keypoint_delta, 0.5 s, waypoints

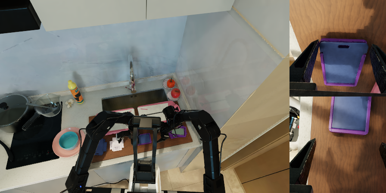R 78 1002 409, -64 75 -14, -21 1 98, 86. L -50 1027 388, -1 100 0, -16 0 99, 67. Camera 1071, 1 82 57, 100 -1 0

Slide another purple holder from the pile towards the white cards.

R549442514568543514568540523 L461453518529500483472501516
